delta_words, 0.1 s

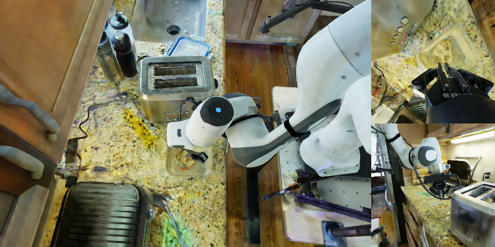R 1 769 279, -20 98 9, 72 21 -66, 19. Camera 850, 0 89 45, 100 0 0

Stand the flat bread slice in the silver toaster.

R right 1 down 7 away 2 tipaway 0 open 41
